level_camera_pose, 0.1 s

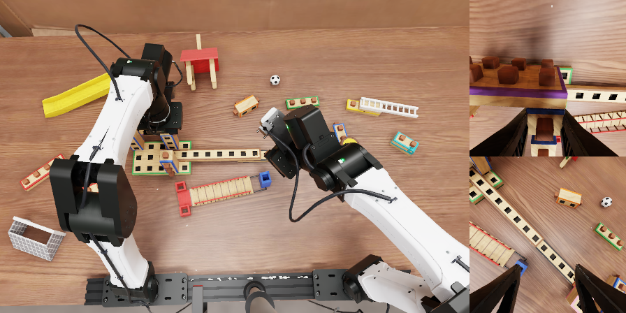R 96 702 278, -31 82 48, 69 -16 71, 53. L -174 751 337, 1 100 0, 100 -1 3, 31. Camera 872, -1 94 34, 100 1 0
R524676320469582548569484571053 L457688334501600500600499503031

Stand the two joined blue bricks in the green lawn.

R524675320469582548569484571053 L457689334501600497600500503000
